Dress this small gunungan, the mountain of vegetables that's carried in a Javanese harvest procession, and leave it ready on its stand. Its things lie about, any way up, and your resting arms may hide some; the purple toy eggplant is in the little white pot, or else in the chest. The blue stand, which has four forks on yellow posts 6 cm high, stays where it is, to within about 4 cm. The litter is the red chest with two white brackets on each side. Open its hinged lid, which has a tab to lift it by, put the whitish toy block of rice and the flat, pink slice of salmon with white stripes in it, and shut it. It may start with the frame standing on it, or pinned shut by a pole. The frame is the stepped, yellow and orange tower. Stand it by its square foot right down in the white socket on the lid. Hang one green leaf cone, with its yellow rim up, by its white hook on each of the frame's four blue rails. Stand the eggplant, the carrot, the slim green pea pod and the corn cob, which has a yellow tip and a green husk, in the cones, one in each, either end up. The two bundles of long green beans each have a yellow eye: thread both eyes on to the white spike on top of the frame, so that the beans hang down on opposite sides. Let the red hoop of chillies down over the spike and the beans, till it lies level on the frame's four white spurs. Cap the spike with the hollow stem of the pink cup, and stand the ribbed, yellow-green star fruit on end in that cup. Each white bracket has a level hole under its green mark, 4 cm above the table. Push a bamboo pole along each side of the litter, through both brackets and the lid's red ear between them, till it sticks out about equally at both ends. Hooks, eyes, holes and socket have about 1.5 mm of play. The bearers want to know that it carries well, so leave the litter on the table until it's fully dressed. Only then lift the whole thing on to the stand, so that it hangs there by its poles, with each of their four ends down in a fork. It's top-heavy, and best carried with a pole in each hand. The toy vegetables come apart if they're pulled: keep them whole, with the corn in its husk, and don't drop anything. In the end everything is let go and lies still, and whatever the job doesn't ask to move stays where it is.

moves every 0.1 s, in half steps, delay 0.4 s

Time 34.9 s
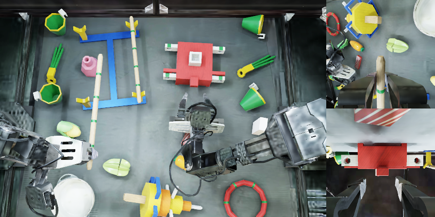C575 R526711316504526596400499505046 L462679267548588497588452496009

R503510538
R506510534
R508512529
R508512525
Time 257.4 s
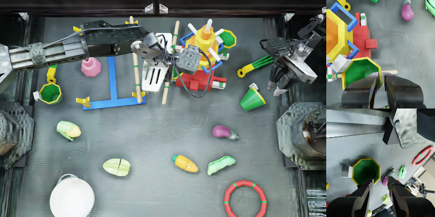C575 R583710318458570442526448419021 L508693321538592494522497598004

L500510500
L500506500
L498504501
hold
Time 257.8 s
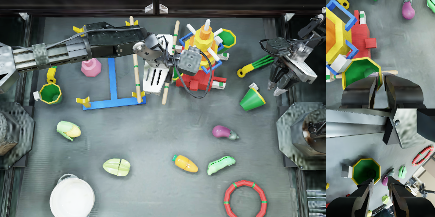C575 R583710318458570442526448419021 L508695321537593494522498598004

hold
hold
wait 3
L500508500500500496496
L499514498498500490496
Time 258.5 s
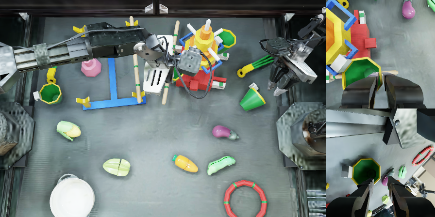C575 R583710318458570442526448419021 L508696321537593493522498597004

L498512496498500490496
L497502499499498494496
L495500504
L493498505
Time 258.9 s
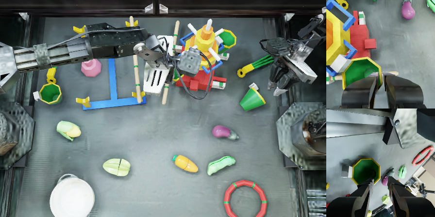C575 R583710318458570442526448419021 L509697320538592493523498597004

L493498505
L493498505
L493498505
L493498505
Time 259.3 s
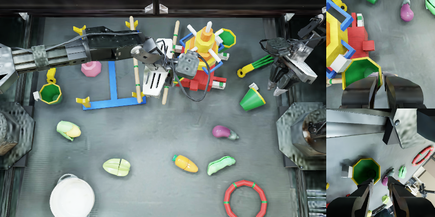C575 R583710318458570442526448419021 L509698320541591493523497597004

L495496504
L495496504
L495496504
L495496504
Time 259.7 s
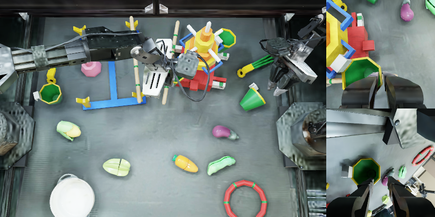C575 R583710318458570442526448419021 L509698320541591493523497597004

L495496504
L495496504
L497496503
L499496503
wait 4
